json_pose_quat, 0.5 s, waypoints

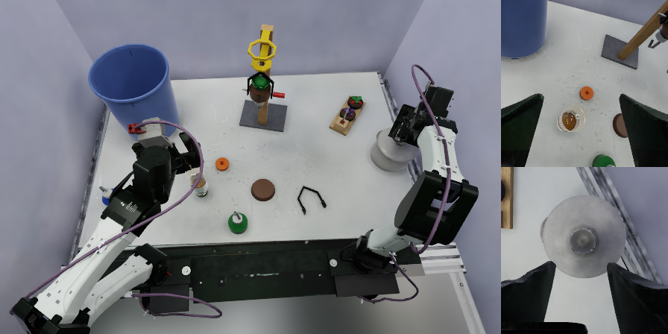R 345 -475 157, 55 -31 -78, -49 -87 0, 64. L 272 200 274, 95 -8 -29, 0 -96 27, 91. Camera -158 35 957, 47 -2 -88, -5 -100 0
{"right": {"position": [0.345, -0.475, 0.157], "rotation": [0.086, 0.911, -0.240, 0.323], "gripper": 0.064}, "left": {"position": [0.272, 0.200, 0.274], "rotation": [0.109, 0.799, 0.079, 0.586], "gripper": 0.091}}

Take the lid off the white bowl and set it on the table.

{"right": {"position": [0.369, -0.489, 0.122], "rotation": [0.085, 0.909, -0.236, 0.332], "gripper": 0.063}}
